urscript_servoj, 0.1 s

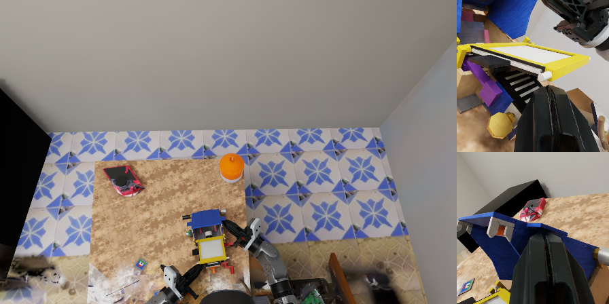R joints -16 -8 10 9 35 11 38, 318 0 127, 63 77 4, 68 -53 -50, 0. L joints 23 5 11 -21 -19 20 -59, 189 82 91, 68 -72 -14, -57 -64 51, 0. Camera 73 13 1146, 44 -3 -90, -3 -100 2
servoj([-0.2720, -0.1427, 0.1662, 0.1598, 0.6105, 0.1928, 0.6583]) # right
rq_move(255) # right
servoj([0.4090, 0.0818, 0.1993, -0.3665, -0.3382, 0.3505, -1.0312]) # left
rq_move(255) # left

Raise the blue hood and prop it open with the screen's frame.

servoj([0.4101, 0.0832, 0.2000, -0.3693, -0.3394, 0.3537, -1.0308]) # left
